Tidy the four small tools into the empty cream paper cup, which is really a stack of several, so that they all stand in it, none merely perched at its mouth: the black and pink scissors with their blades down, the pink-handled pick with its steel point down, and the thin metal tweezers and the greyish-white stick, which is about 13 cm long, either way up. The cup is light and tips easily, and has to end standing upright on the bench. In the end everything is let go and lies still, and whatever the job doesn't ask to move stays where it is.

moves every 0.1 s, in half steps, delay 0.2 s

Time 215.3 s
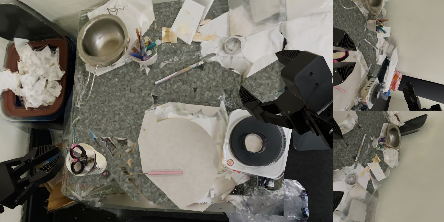C570 R500668309444553564576501565080e571591205 L397682277583523550554488417019e335602214

L563484486492516533500
L563488486494516532500
L565490488494516530500
L564494490494514530500
L564496492494514532500
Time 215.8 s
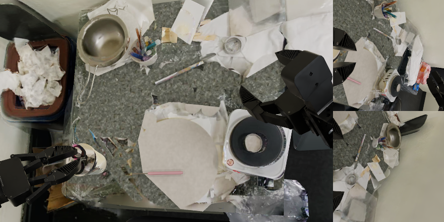C570 R500668309444553564576501565080e571591205 L411681274577552537545497411019e323585221

L564500494494516532500
L562502498496516532500
L562504498496514532500
L562508498496514530506
L562512496494514530506e563598518
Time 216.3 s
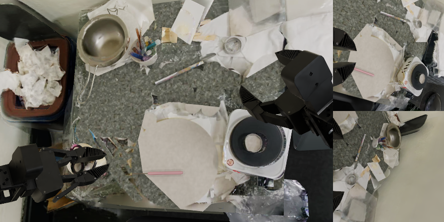C570 R500668309444553564576501565080e571591205 L424685271559577523533503406019e327589227

L560516497494514532507e582604531
L560518497494514532500
L556522497494516532500
L552528499496516532500
L546534499496516534500
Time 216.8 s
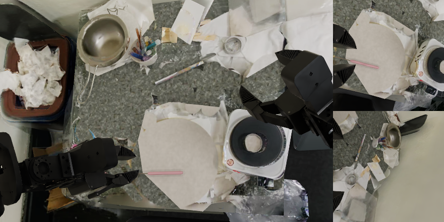C570 R500668309444553564576501565080e571591205 L437691269534593511519505402027e346609237

L544536496494514534500
L526520501497508520500
L515522513499508524500e578470604
L521526515499510526500
L519526515499510524500
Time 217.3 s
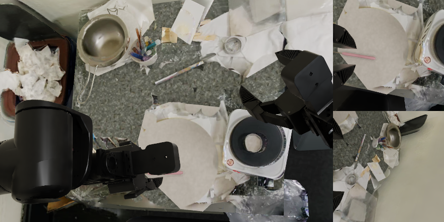C570 R500668309444553564576501565080e571591205 L446698266513599503509502400027e369615256

L507516510499506514500
L502514508499504512500
L506514502499504512500e546486525
L510514501501506512500
L504514506501504510500
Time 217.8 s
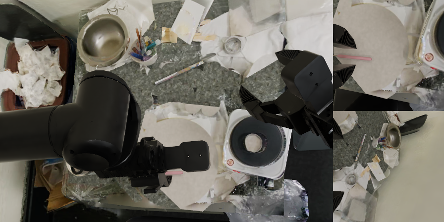C570 R500668309444553564576501565080e571591205 L450703267499600501503501400027e385611268

L506512500498504508500
L504512500499504510500e539480522
L506512500499504510500e545476523
L501508510502502508500
L498502504
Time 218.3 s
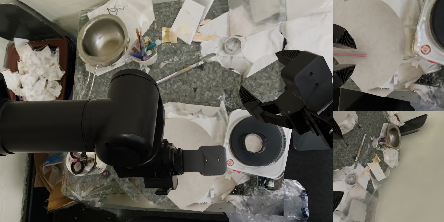C570 R500668309444553564576501565080e571591205 L452706267490600500499500400027e395609272

Le502494506
Le500492508
L500500504
hold
hold
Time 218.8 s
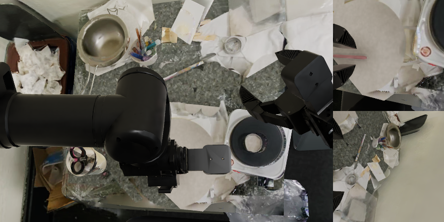C570 R500668309444553564576501565080e571591205 L452707268489599501499501400027e398607273

hold
L500510498
L500520498
L498528498
L498528498500498500500e511488509
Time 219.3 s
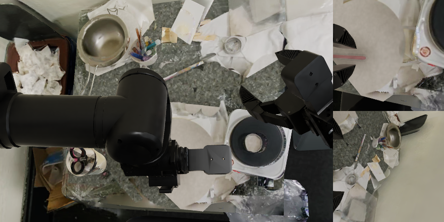C570 R500668309444553564576501565080e571591205 L452708267489599500499500400027e398607274

L498524498e511488511
L494518506
L498514502
L500514500
L500514498
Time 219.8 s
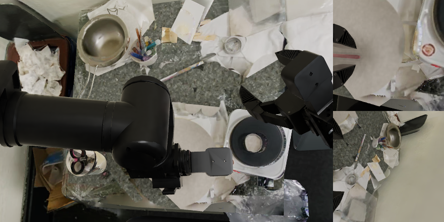C570 R500668309444553564576501565080e571591205 L452714267489599500500500400027e400606274

L498510498
L498508498
L500508498
L500508498
L500506498
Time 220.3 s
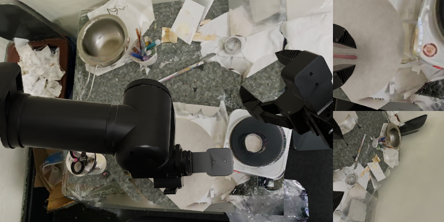C570 R500668309444553564576501565080e571591205 L452716267489599500500500400027e401606274

L500502500500500500472
L500502498500500500472e502492506
L500502498500500500481
L498500504500500500493
L498500502500500500493
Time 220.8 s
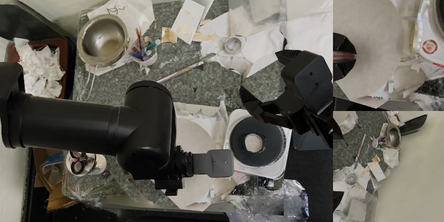C570 R500668309444553564576501565080e571591205 L452717266489599500500500400007e402606274

L498500502500498500493
hold
hold
hold
hold
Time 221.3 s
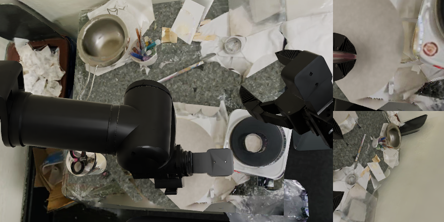C570 R500668309444553564576501565080e571591205 L452717267489599500500500400007e401605274

L500490500502500498493
L500480502502500494493
L500458502503496486493
L500442506507494480493
L500430504508492469493
L500424504510492463493
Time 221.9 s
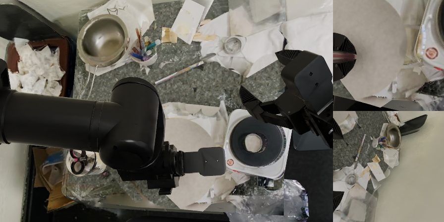C570 R500668309444553564576501565080e571591205 L450710268497600504503504400007e390604275

L490422505512492463493
L490422505512492461493
L486422501512490461493
L480424497510492463493
L476428493510492463493
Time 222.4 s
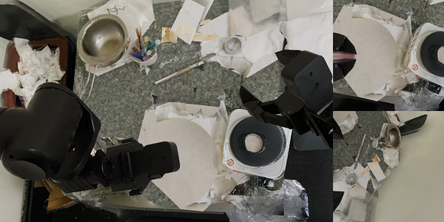C570 R500668309444553564576501565080e571591205 L448691271529594516515512402007e360597271

L472430496512490463493
L465434492510492465493
L461438488508492465493
L457442490510490463493e418444392
L451448491508490465493e432444394
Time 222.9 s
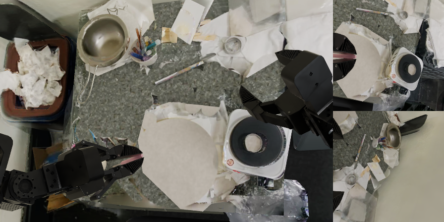C570 R500668309444553564576501565080e571591205 L441672272557577530527517405007e333583254

L443456491508490465493
L440460499510490465493
L436478494508490469493
L442488495507492476493
L452496497505494482493
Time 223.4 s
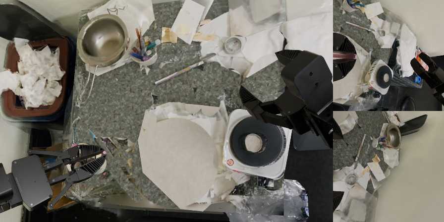C570 R500668309444553564576501565080e571591205 L428659272576550542541515410007e320572234

L474500497501496490493
L478502497502496492493
L480496499503496488493
L478502497503498490493
L482502497502498492493
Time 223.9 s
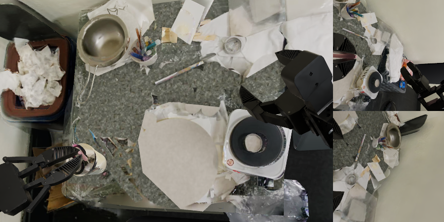C570 R500668309444553564576501565080e571591205 L420657272579538547546512412007e320571232

L484500497502498494493
L490500497
L492502498502500494493
L490500499502498492493
L488504497502498494493
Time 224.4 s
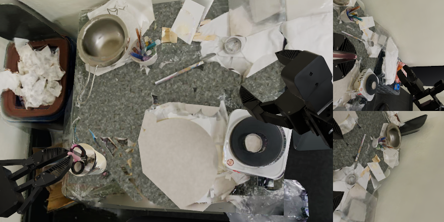C570 R500668309444553564576501565080e571591205 L416656272581532549548511413007e320572232

L494502496
hold
hold
hold
L500506498
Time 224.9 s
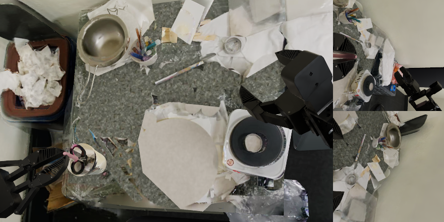C570 R500668309444553564576501565080e571591205 L414657272581529550550511414007e321575233

L500512498
L496526498
L494538498
L490550499
L488556497
L488560497
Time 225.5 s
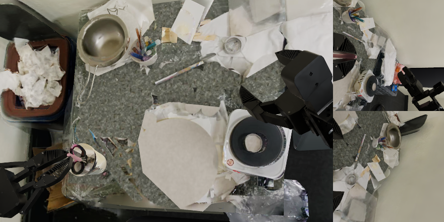C570 R500668309444553564576501565080e571591205 L413664272582529550550511414007e323580235

L488560497
L492536498
L492532498
L494534500
L494536500
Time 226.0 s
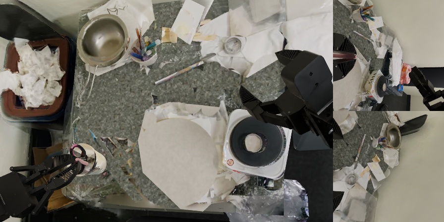C570 R500668309444553564576501565080e571591205 L411675271582529550549511414007e328589238

L494520502
L496516502
L496518502
L498518502
L496516502e505512490
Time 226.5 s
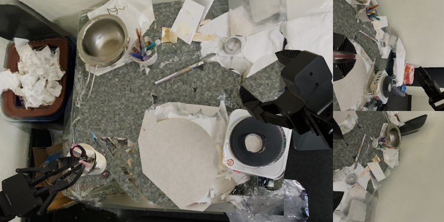C570 R500668309444553564576501565080e571591205 L410681271582529550549510414007e332595238

L496514502e505510490
L496514502
L498514502
L500508502
L500502500500500500514
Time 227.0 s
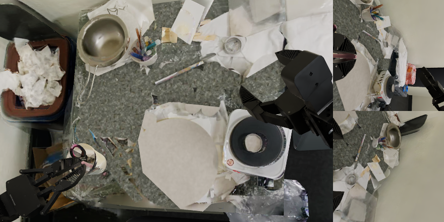C570 R500668309444553564576501565080e571591205 L409685271581529550549511414007e334598237

L500500502500500500513
L500500502500500500511
hold
hold
hold
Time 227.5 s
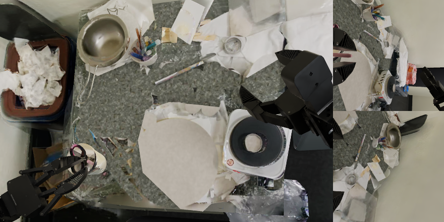C570 R500668309444553564576501565080e571591205 L409686271581529550549511414019e334598237

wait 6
L500492500
L498486498
L498474500498498498500
L498468502496494498500
L505470510490486495500
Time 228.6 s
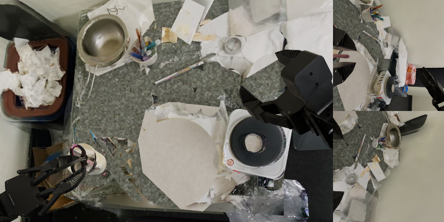C570 R500668309444553564576501565080e571591205 L408683271581529551550510414019e332596237

L509474516483480491500
L517484517479476489500
L519492521477474487500
L523496523477472487500
L523498521477472487500
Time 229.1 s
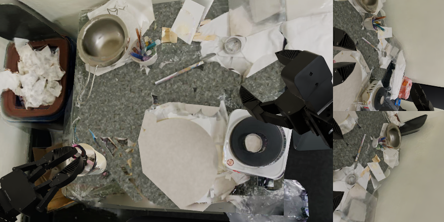C570 R500668309444553564576501565080e571591205 L410678277572532561566494425019e330592236

L523498521475472485500
L523500521475472487500
L523500523477472487500
L525500525477472485500
L524500527477472487500e508514496
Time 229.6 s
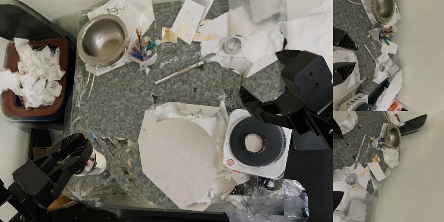C570 R500668309444553564576501565080e571591205 L415678284558539571581472449019e331594237

L523502525477472487500e510516493
L521502525477470485500
L525504525477472485500
L525504525477472487500
L524502527477472487500
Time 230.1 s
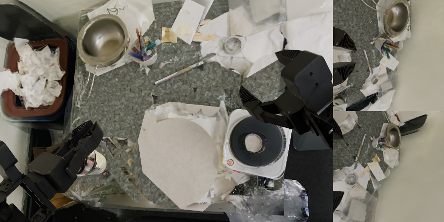C570 R500668309444553564576501565080e571591205 L419680291543549576587454481019e334599237

L524502529479472485500
L522504529479472487500
L524506527477470487500
L524504529479470485500
L524504529479472485500
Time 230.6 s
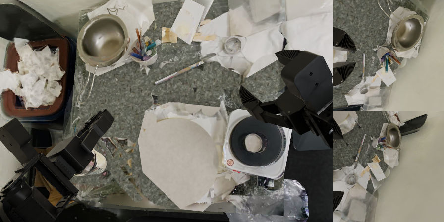C570 R500668309444553564576501565080e571591205 L423683298528562573582445515019e340604240

L520508529477472487500
L522506529479470487500e534528502
L522506531479470487500e536530502
L517514525477470487500
L516512529479470487500
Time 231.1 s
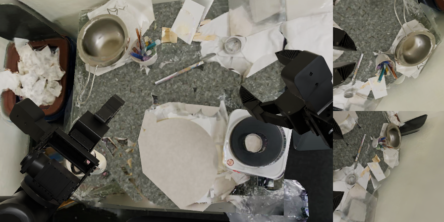C570 R500668309444553564576501565080e571591205 L428686305517574565567443548019e348611243

L518512527479470487500
L518512527479470487500
L518514527477470487500
L516514529477470487500
L514514531479470489500
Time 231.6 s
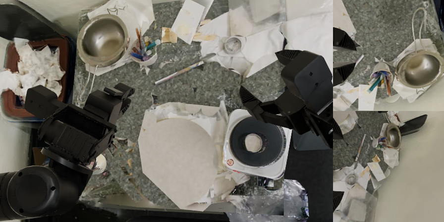C570 R500668309444553564576501565080e571591205 L432691310510585551544450575019e359616245

L514514529479470489500
L516516527479470487500
L514516527479470487500e552516505
L513518525477470489500
L513522521475468487500
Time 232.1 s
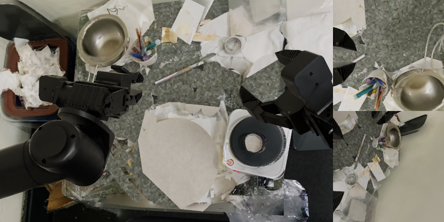C570 R500668309444553564576501565080e571591205 L436696317508593536516464592019e371620249

L511522523477468487500
L509520526477470489500
L511520521479472489500
L509516522483476491500
L505514516488480493500
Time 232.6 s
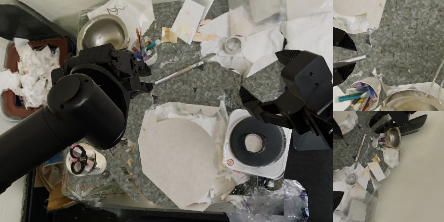C570 R500668309444553564576501565080e571591205 L440702321512598517488484598019e384621252

L503506512494490496500
L502506508494492498500
L504508508492490496500
L507508510490488495500e515486525
L505506510492490496500e507486524
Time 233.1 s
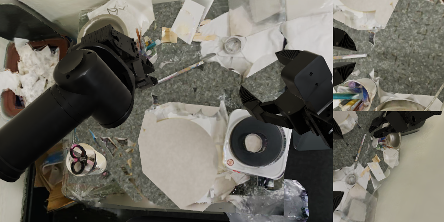C570 R500668309444553564576501565080e571591205 L441705323514598510476494597019e390620256

L501502512496492498500
L504504506496492496500
L502502504496496498500
L502500504
hold
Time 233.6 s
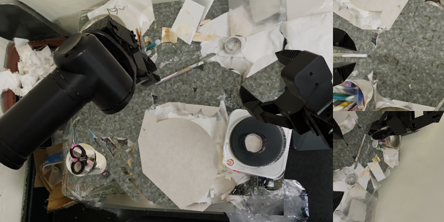C570 R500668309444553564576501565080e571591205 L441707325517598505468500595019e393618259

hold
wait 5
L502510498500498500500
L502520496
L500528494500496500500
L498528494
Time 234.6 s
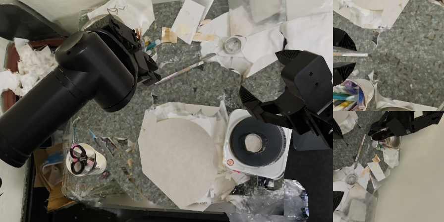C570 R500668309444553564576501565080e571591205 L442708325517598506468500595019e394618259

L500524494
L498520498e498494508
L498514498500496500500e495494510
L492510504
L494514500
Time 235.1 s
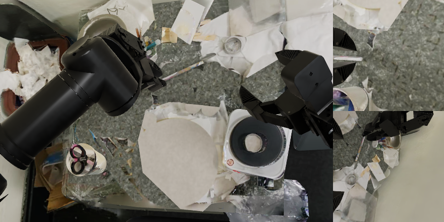C570 R500668309444553564576501565080e571591205 L443714324517598506466500594019e396618259

L498510500
L500506500
L498506502
L498506502
L498504502
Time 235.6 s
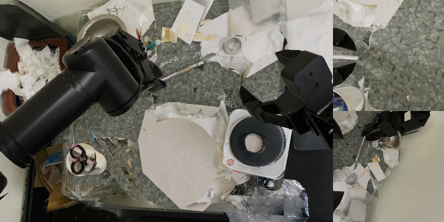C570 R500668309444553564576501565080e571591205 L442716324517598506466500594019e397618260

L500502502500500500480
L498500502500500500480
L500500502500500500487
L500500502500500500493
L500500500500500500493
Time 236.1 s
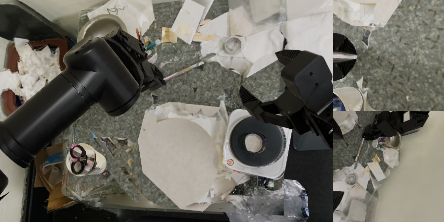C570 R500668309444553564576501565080e571591205 L442717324516598506466500594007e397618260

L500500500500500500493
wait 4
L498490500502502502493
L498482500504504504493
L498470498508512508493
L498460496511518511493
L498454494515522515493
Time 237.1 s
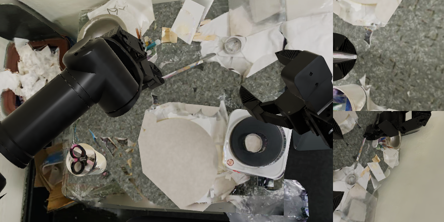C570 R500668309444553564576501565080e571591205 L441713324514599508470496595007e394618260

L498450494519526517493
L498450492519528517493e461490512
L496452492519528519493e463486516
L492452494521530519493
L493456488519530519493
